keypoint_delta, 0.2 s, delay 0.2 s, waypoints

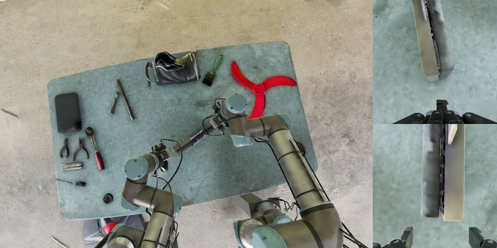R 173 1112 172, -3 100 -4, -60 1 80, 78. L -102 1086 -12, 24 96 12, 43 0 -90, 0. Camera 1233, 0 99 13, 100 0 0

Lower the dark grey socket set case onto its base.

R472498475510502499503500518 L484475483500499500501499500
